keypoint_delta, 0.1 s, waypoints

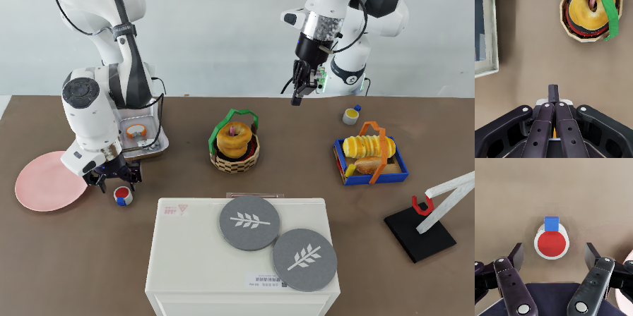R -288 843 516, 0 100 -2, -100 0 -10, 72. L 165 640 653, -15 96 -24, -9 23 97, 1. Camera 887, 2 80 59, 100 -3 0

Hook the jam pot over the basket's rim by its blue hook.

R501530496505501503496501502 L500499500501500497500502506
